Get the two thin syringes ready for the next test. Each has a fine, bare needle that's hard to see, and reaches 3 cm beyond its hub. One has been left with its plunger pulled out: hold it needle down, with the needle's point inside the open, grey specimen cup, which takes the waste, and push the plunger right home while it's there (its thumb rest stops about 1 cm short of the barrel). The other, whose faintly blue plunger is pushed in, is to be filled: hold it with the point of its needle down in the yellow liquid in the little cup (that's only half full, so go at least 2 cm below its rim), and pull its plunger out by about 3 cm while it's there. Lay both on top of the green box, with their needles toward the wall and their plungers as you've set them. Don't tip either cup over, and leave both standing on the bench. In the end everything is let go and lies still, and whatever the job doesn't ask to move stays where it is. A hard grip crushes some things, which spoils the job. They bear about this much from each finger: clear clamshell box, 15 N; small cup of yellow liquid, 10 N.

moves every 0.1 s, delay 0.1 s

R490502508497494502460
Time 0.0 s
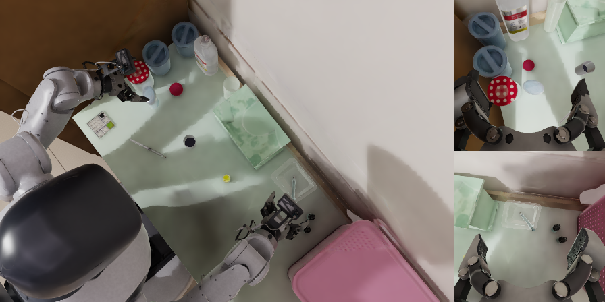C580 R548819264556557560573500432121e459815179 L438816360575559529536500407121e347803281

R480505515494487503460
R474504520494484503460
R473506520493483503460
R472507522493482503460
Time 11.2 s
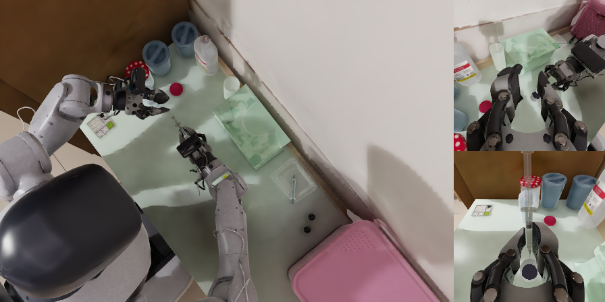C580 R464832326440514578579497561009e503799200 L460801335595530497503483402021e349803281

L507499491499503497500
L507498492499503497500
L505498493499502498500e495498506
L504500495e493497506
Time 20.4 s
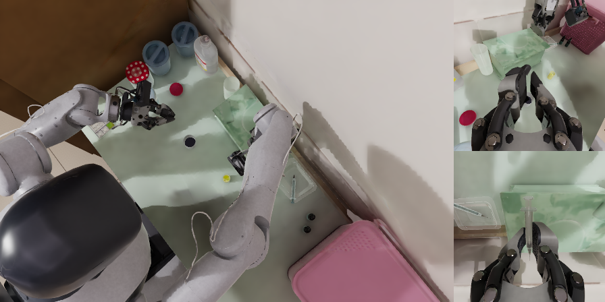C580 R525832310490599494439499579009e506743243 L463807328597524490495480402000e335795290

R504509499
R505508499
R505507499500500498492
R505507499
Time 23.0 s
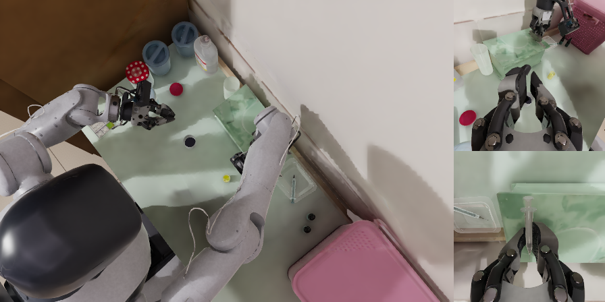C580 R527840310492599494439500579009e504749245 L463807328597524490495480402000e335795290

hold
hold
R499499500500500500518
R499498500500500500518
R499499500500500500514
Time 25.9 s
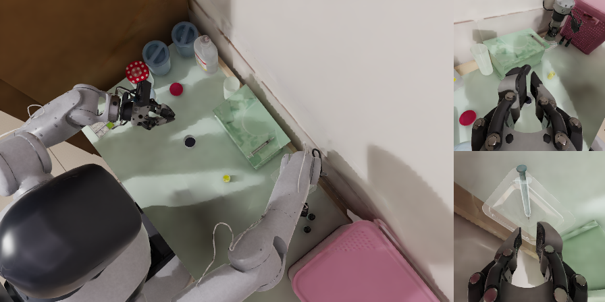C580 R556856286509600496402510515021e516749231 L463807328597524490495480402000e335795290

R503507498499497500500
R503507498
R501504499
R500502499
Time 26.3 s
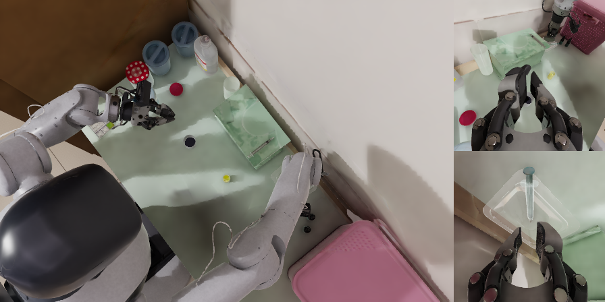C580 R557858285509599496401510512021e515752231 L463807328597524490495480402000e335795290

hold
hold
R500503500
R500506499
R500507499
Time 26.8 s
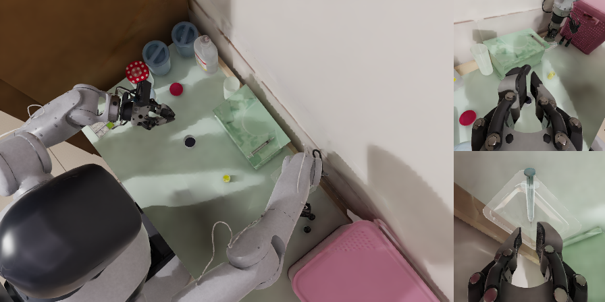C580 R557859285509599496401510512021e515753232 L463807328597524490495480402000e335795290

R499508499
R499508500
R499507499
R500507499499499500500
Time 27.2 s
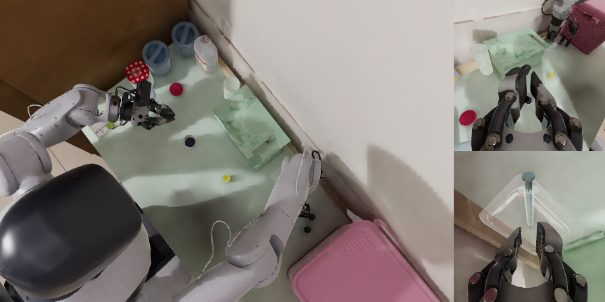C580 R557862285509599496401510512021e514755232 L463807328597524490495480402000e335795290

R500508499
R499508500
R499507499
R500507499
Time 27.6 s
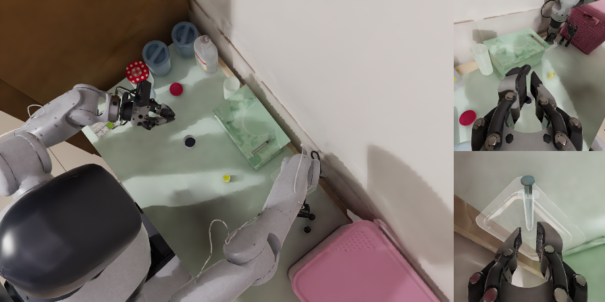C580 R557864284509599495401510511021e513758233 L463807328597524490495480402000e335795290

R500507499
R499506500
R499505500
R500505500
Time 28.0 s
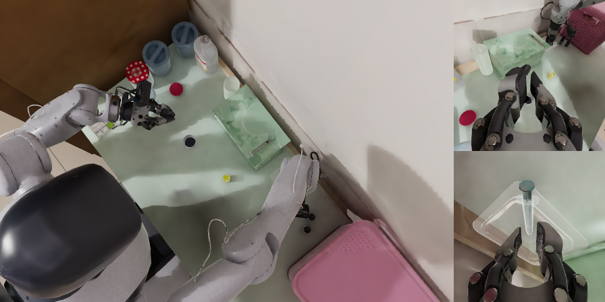C580 R557866284509599495401510511021e512760233 L463807328597524490495480402000e335795290

R500505500
R500503500
hold
hold
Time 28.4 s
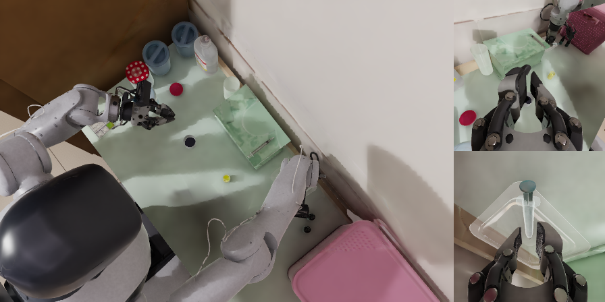C580 R557868284509599495401510511021e512762234 L463807328597524490495480402000e335795290

hold
hold
R499500500499500500479
R499500500499500500479
R499500501500500500490
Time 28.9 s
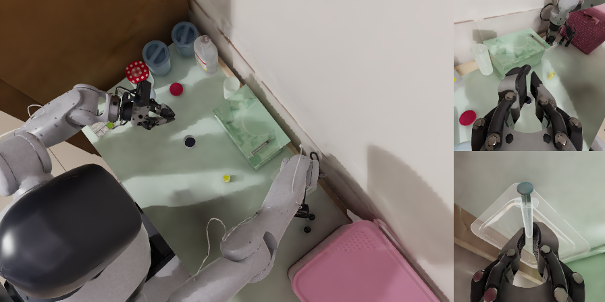C580 R557868284510599494401510511010e512762234 L463807328597524490495480402000e335795290

R500500500500500500491
R500500500500500500491
R500500500500500500491
R499485500500501500491 L502501497501501501524
R497470499500502500491 L505501495502502502524
R500471500 L505500495501502501518
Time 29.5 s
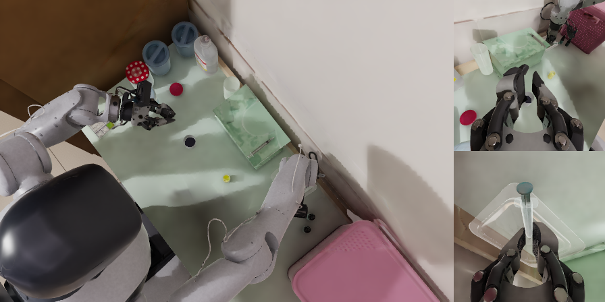C580 R556864284509599494401510512009e513757232 L463808327596526490495481402020e336795291

R490476498500508502491 L506500494501503501500
R475479495500515504491 L507502492502503502500
R480483498500510503491 L506501494501502502500
R480485497500511503491 L506500492501503502500
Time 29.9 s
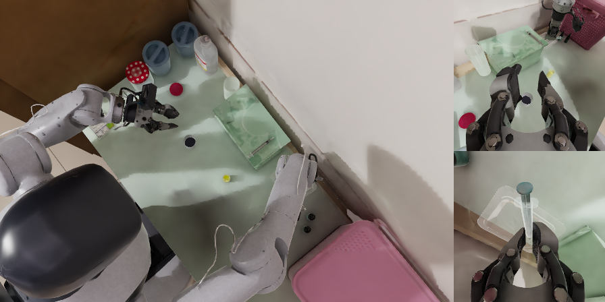C580 R549856282505600492403507525009e518746229 L466808325595528487492483402023e337796294

R473486495500516504491 L508500490502504503500
R467485494500518505491 L510501489503505503500
R468484494500518505491 L511500489503505503500
R469485495500517505491 L511501489503505503500
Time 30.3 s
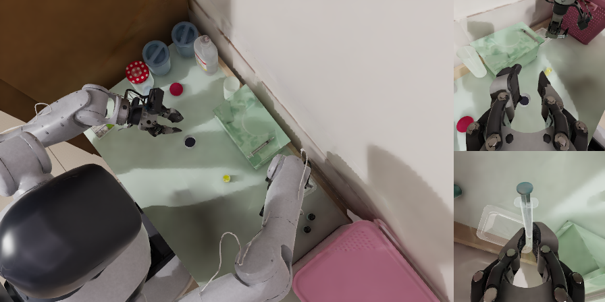C580 R539852279498600490411503546009e520741225 L468809322593533483488485402023e339797297

R471486497499517505491 L510501488502505503500
R474487498499518507491 L510501489502505503500
R476488499499517507491 L510501489503505503500
R479489500499517508491 L510502489503505503500
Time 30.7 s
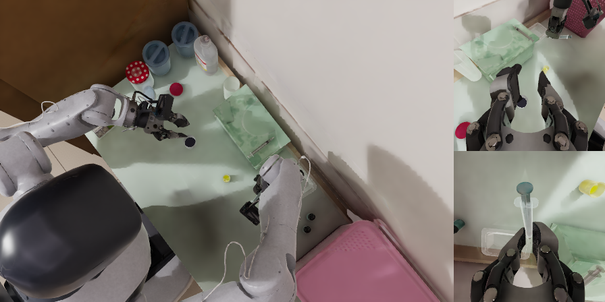C580 R527846276486598489428497570009e522737220 L473809317590538478481488403023e344798303

R479490501499517508491 L510502489503505504500
R482492501499517509491 L510502490502504504500
R483493502499516510491 L511501490502505503500
R485495502498516510491 L510502489502505503500
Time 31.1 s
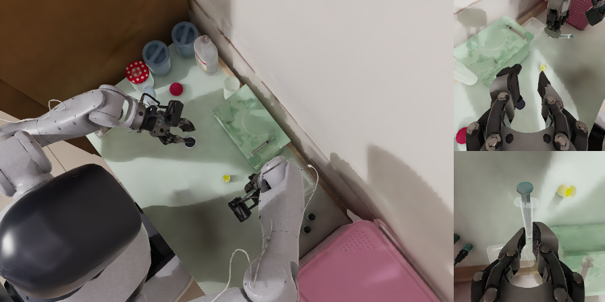C580 R519843276471595492448491585009e524738216 L477810313586544473475490404023e349800308

R487495503498516510491 L510502490503505503500
R488496503499516510491 L510502489503505504500
R489496504499516511491 L510502490503504504500
R491497504498516511491 L510501489502504503500
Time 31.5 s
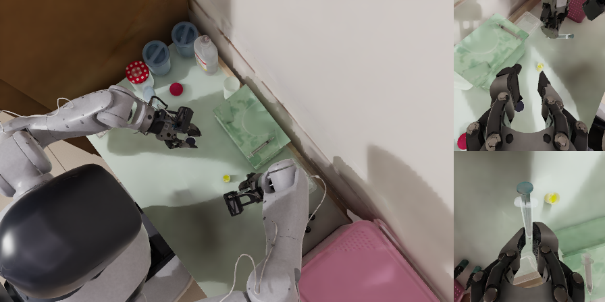C580 R513841277456590497470488595009e525742213 L481811309582550470470492405023e355801312

R492497505498516511491 L510501489502505503500
R492497505499516511491 L511501489502505503500
R492497505499516511491e501502496 L511501489503505503500
R492498505499516511491e501500497 L510502489503505503500
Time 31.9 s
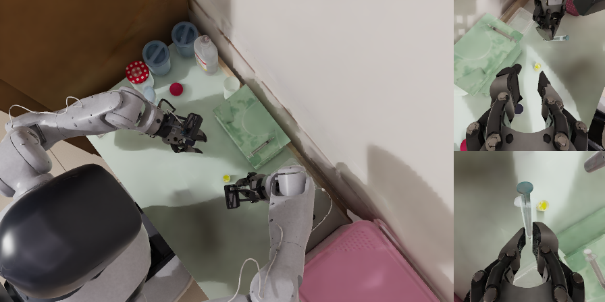C580 R509840279444583505492488599009e526745210 L484812306578554467465494407023e361802316

R495499504499515509491 L510501489502505503500
R494498505499516510491 L510501489502504504500
R492499505500516511491 L511501489502504504500
R491499506501516511491e502502491 L511501488502505503500
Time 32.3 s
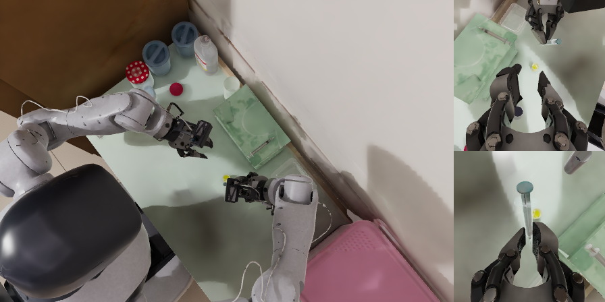C580 R506839281435574518516491598009e527747207 L488812302572559464459494409023e368803318

R491499506501516510491e501499492 L511502489503505503500
R493501504500516508491 L510502489503505503500
R493499507502516509491 L510502489502505503500
R492501507503517509491 L510502489502504503500
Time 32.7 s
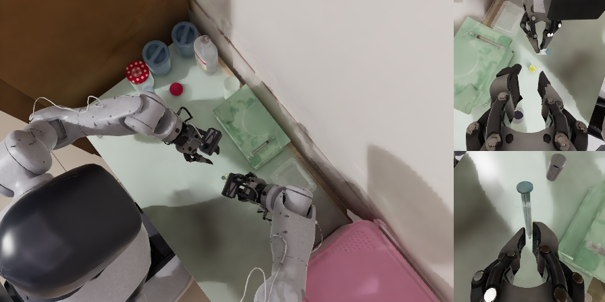C580 R503838284431564535540493591009e527748203 L492813298567564462454495411023e376803321

R492501508503517508491e501504485 L509503490502504503500e517493512
R491501508503517508491e500504485 L508503491502504503500e515492514
R492503507503517507491 L507505494503504503500
R492503507503516507491 L506505493502503502500
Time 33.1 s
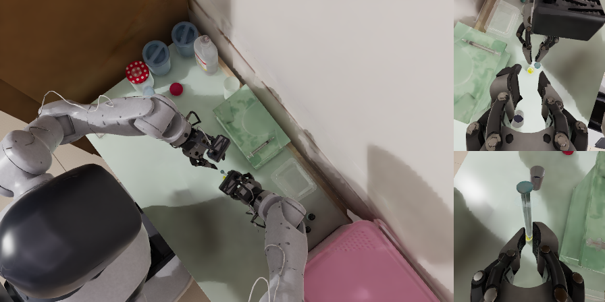C580 R500839288436554554562495578009e528751196 L495814294562567460449496414023e383801324

R492502506503513506491 L505505493
R494501505503510504491 L504505496501502501500e505493510
R496503503502506503491 L502504497e504492512
R498504502501504502491 L501504500
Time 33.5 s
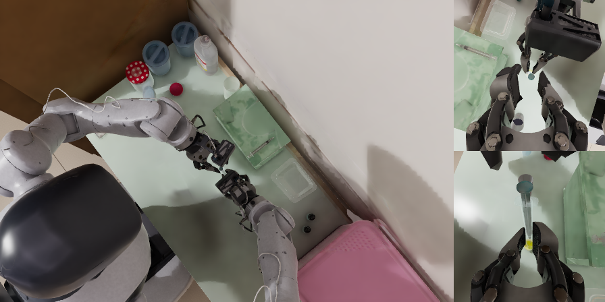C580 R497840291443548567575497566009e528754191 L497816292560569459447496415023e385800326

R499505502501504502491 L501504499
R499505502501504502491 L501504499
R499505502501503502491 L501504499e501495506
R500502502 L501503499e501495506
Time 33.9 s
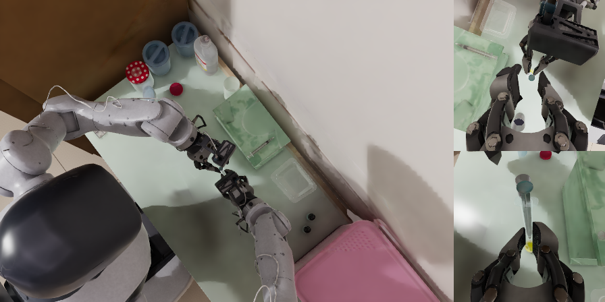C580 R497842291445546570578499562009e528756191 L497817292560569459447496415023e386799327

L500502501
R500499502
R500499502
hold
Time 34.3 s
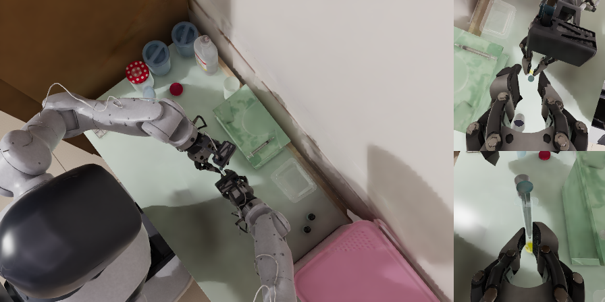C580 R497843291446545571579499561009e527757191 L497817292560569459447496416023e385798328

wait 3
R501507499 L500509499
R501515498499501500491 L501517498
R500521497 L500524497
R499521497 L500523497
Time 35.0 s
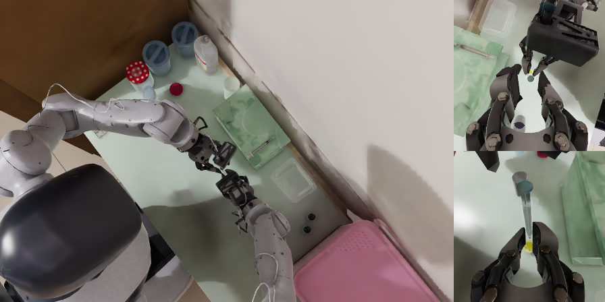C580 R497847292446545571580499560009e527759192 L498823292560569460447497415023e385798328

R500515497 L500514497
R500513497 L500512497
R500512498499500500491 L501513497
R499513498 L499515497
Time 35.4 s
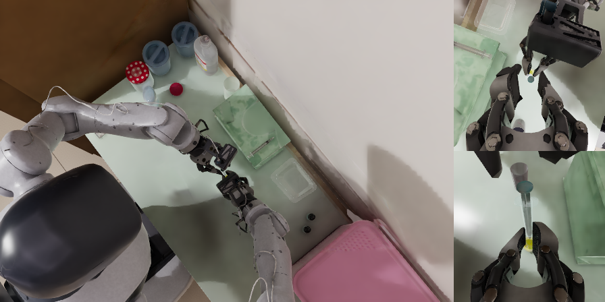C580 R498851291446545571580499560009e526762194 L499827292560569459447497415023e384799326

R499509498 L499510498
R499505498 L500507498
R500503498 L500507498
R500502498 L499508498
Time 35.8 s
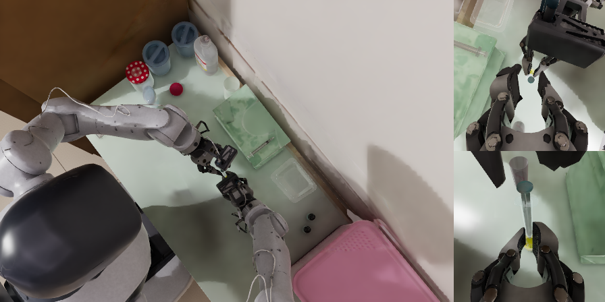C580 R498854291447546571580500560009e526764195 L499831291560569459447496415023e384800325

R500502498 L499508498
R499502498 L500507498
R499502498 L500507497
R500501499 L500504498
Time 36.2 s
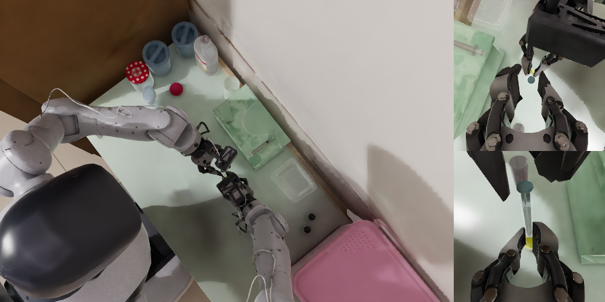C580 R498854291446546571580500560009e526764195 L499834291560569460447496415023e383800325

L499502498
hold
hold
hold
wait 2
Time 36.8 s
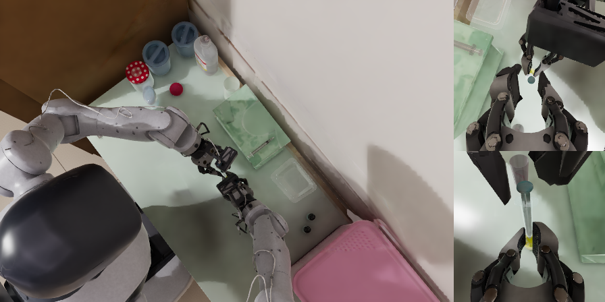C580 R498854291446546571580500560009e526764195 L499835291560569459447496415023e383800325

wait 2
L500500499500500501496
L499500498
L499499499500500500478
L500500500500500500480
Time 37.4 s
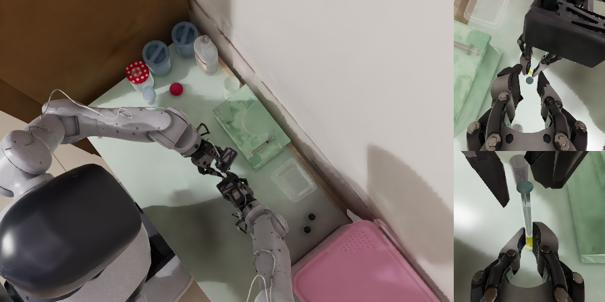C580 R498854290446546571580500560009e526764195 L499835290559570459447496416015e383801324

L500500500500500500491
L500500500500500500492
L499500500500500500492
L499495500
L499490501
L499486501
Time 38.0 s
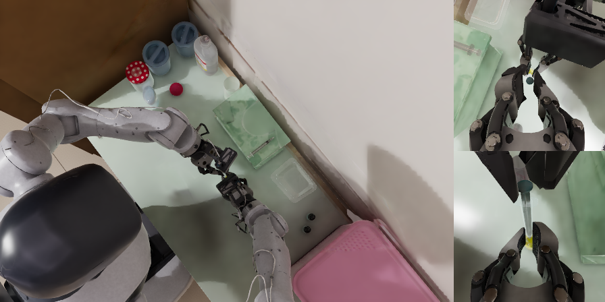C580 R497854290446546571579500561009e526764195 L498834290559570459447496415010e383800325

L499484501
L499484501
L500485501
L500490501
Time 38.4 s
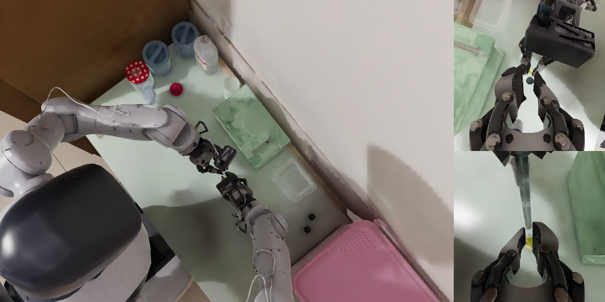C580 R497854290446546571579500561009e526764195 L498829291559570459447496415010e384800326

L500495500
L500497500
L500498500
hold
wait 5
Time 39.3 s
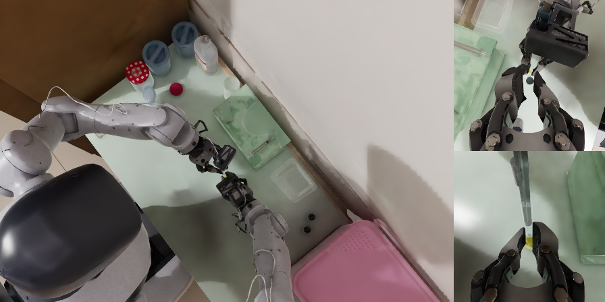C580 R497854290446546571580500561009e526764195 L498827291559570459447496415010e384799326

L500500500500500500516
L500500500500500500516
L501500500500500500512
R498499500
R498499500
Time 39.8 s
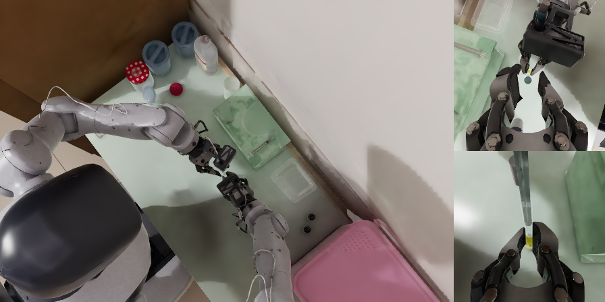C580 R498854291447546571580500560009e526764195 L498826291559569459446496416023e384799326

R498500500
hold
L497486503
L494471506
L495464508
L495465510495503497500
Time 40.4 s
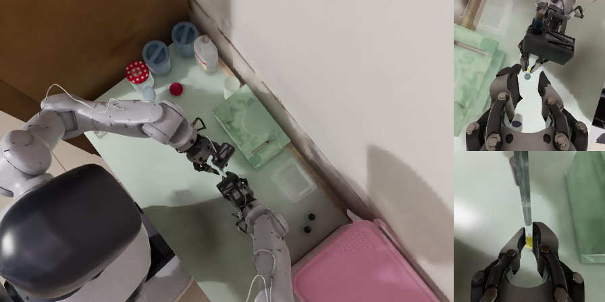C580 R498854291447546571580500560009e526764195 L496820292558570459446495416023e384798328

L494464511490506495500
L498478512494503496500
L500487511491503496500
L499488508486507495500
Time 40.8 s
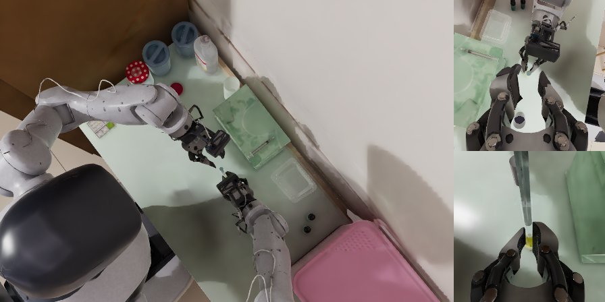C580 R498854291447546571580500560009e526763194 L494808294559559445438489422023e382795332

R498487501 L500489516485504492500
R497474503 L501489515485501490500
R503463504500498498491 L502497510492494491500
R508461503499497495491 L503504506499487493500
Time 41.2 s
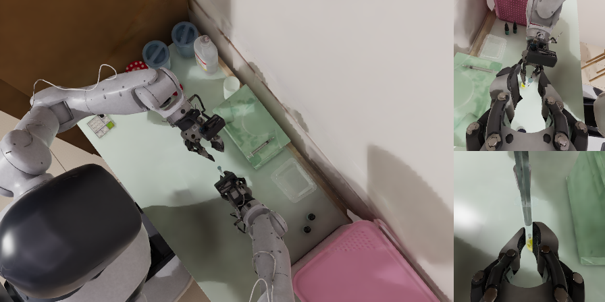C580 R496849291446547570579501561009e527760193 L494803299564542435435485426023e378796331

R509469503500498495491 L501503499500490495500e481508487
R514479501499494491491e502485493 L500505498502489495500e480508485
R521487497496491486491e502485498 L502508501506484495500
R527484499497491484491 L499510502505483497500
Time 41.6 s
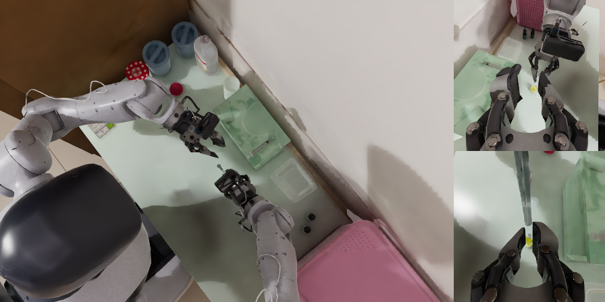C580 R500839290446555564574495567009e528752190 L496805301578538450449493414023e371800324

R527485499497490484491 L497509507504483499500
R524488499497490486491 L493511519502484504500
R521490500498491487491 L489511526499487507500
R516492500498493490491 L491508527499490506500
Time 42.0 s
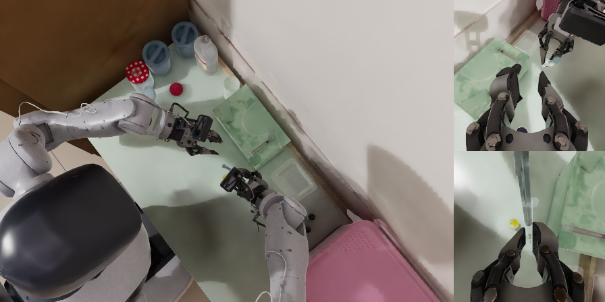C580 R509835290450568554561483578009e529745192 L495810307586542472470497405023e364802317

R515493500498492489491 L490507528498494508500
R516493501497490486491 L488507531496496510500
R512494502498493491491 L494503526498496506500
R511494504499493491491 L499500511
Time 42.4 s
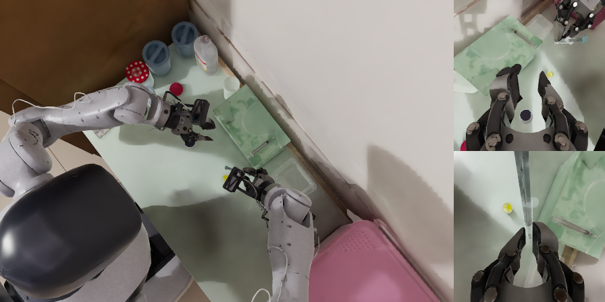C580 R514832290455577546548477585009e528740195 L490813317583551477479490403023e362801319

R513496503498490487491
R513493506498487485491
R512493507498487486491
R511495507498487486491e495481522
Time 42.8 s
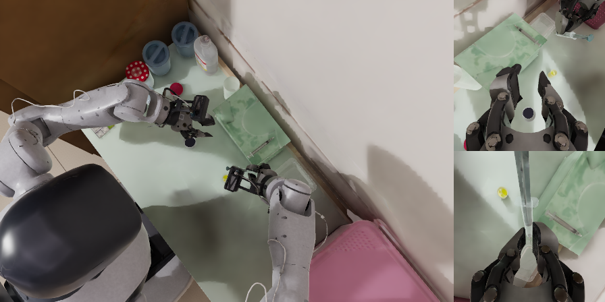C580 R519831291463585538530472591009e527736200 L490813319583552478481490402023e362800320

R509496508498487486491e494480523
R509497509497486485491
R508497511498486486491
R507497512498487486491
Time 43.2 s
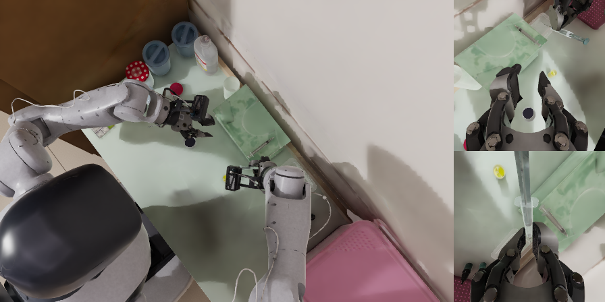C580 R523830295476593529502471596009e524730209 L490813319583552478481489402023e362800320

R507498513498487486491
R506498516498487486491
R505498518498487486491e486487529
R504498522497487485491e483488533
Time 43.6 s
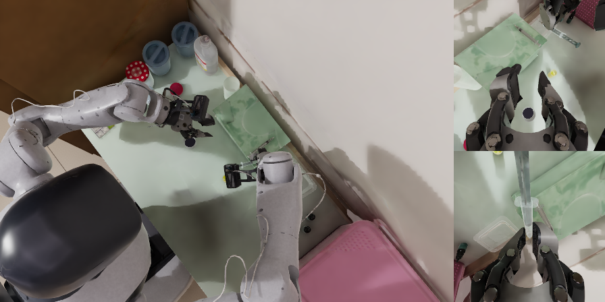C580 R525829300488596525482474595009e521727217 L490813319583552478481489402023e362800320

R505499524497487484491
R503500529497487485491
R503501531497487485491
R500502535497488485491
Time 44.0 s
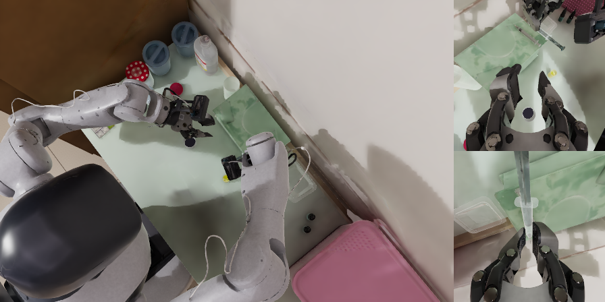C580 R526829310505598521460483590009e514725229 L490813319583552478481489402023e362800320

R499503534497489486491
R498502524498493491491
R499504519499494493491
R501506518499494492491
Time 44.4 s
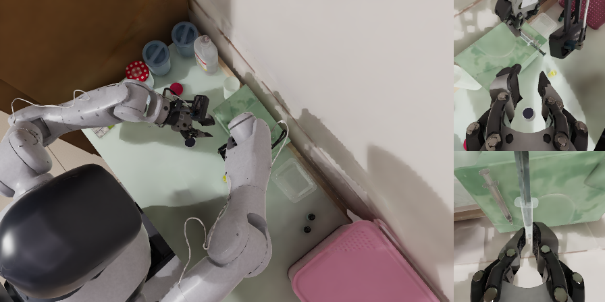C580 R526830322519596520446493584009e505728241 L490813319583552478481489402023e362800320

R499506517499495493491
R498505513499496495491
R500507508499498497491
R500509504
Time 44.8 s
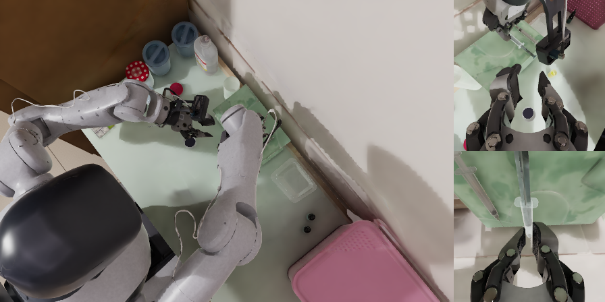C580 R525832328525594521441498581009e501731246 L490813319583552478481489402023e362800320

R500509501499499499491
R501507501
R500506502
R500506502
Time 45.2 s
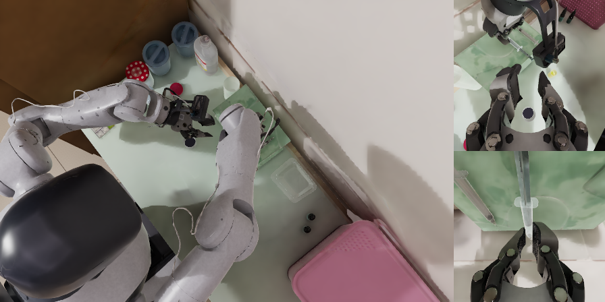C580 R525834328526594520440499580009e500734247 L490813319583552478481489402023e362800320

R500507501500499499491
R501505500
R501502500
hold
